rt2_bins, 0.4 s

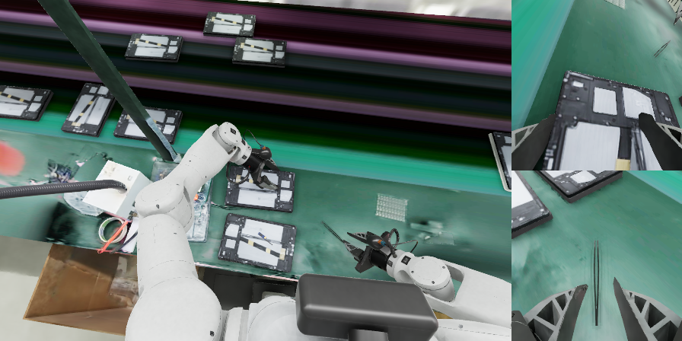R 237 -184 57, 44 51 -74, 76 -65 0, 32. L 429 55 32, -19 -75 -64, -95 -3 31, 82. Camera 88 104 900, 39 3 -92, 10 -99 0

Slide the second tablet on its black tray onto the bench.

0 135 136 109 128 128 128 152 138 130 146 128 128 128 0
